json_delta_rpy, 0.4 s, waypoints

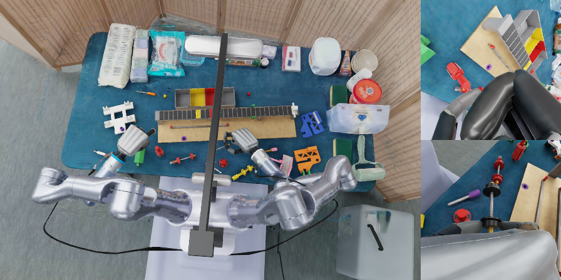R 280 -50 80, -21 69 -69, 85 48 22, 25, tips -11 99 117, -23 128 134, -28 81 85, -45 82 78, -63 85 73. L 260 257 171, 37 -48 -80, 67 -45 58, 28, tips -4 91 121, 14 121 147, 16 84 79, 34 89 74, 51 87 66. Camera -70 -10 1304, 29 3 -96, 9 -100 0

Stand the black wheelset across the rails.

{"right": {"position": {"x": 9.8, "y": 44.4, "z": 18.8}, "rotation": {"roll": -0.2, "pitch": -4.3, "yaw": 17.6}, "grip": 0.00, "index": {"index_x": 0.0, "index_y": -0.1, "index_z": 0.0}}, "left": {"position": {"x": -11.5, "y": -34.1, "z": -4.3}, "rotation": {"roll": 9.2, "pitch": -7.2, "yaw": -13.0}, "grip": 0.26, "thumb": {"thumb_x": 0.1, "thumb_y": -0.3, "thumb_z": 0.6}, "index": {"index_x": 0.0, "index_y": 0.7, "index_z": 0.2}}}
